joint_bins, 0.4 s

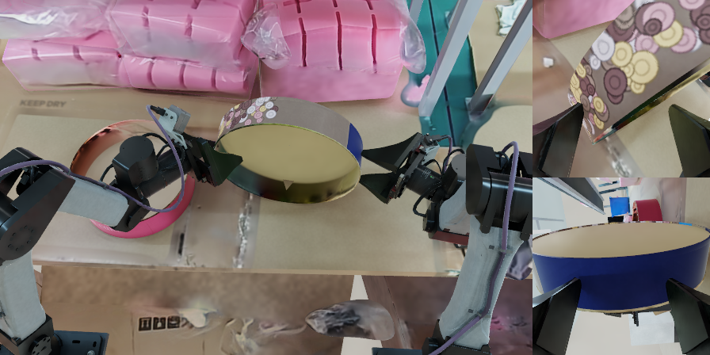R joints -9 134 43 83 -64 86, 394 -243 150, 57 82 -6, -8 -2 -100, 87. L joints -30 116 43 65 16 -23, 399 55 183, 69 -71 -13, -61 -67 42, 87. Camera -86 -83 987, 47 5 -88, 5 -100 -3

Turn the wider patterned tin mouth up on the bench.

128 127 127 127 129 127 255 120 129 128 128 107 136 255
